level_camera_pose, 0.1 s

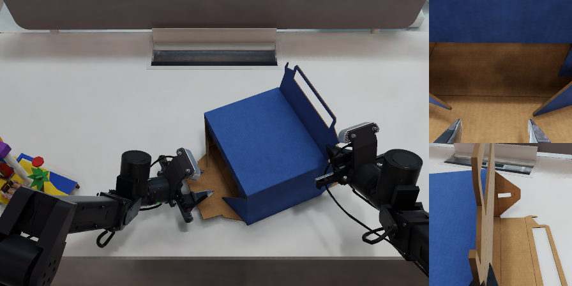R 237 711 431, -39 39 83, 92 8 39, 2. L -30 819 410, 83 42 37, 41 -1 -91, 54. Camera 867, -1 85 53, 100 1 0
R559678358461539583592508539002 L493705353583542537541499409054

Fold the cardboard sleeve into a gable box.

R559678358461539583592508539000 L491704344580544540545499411012
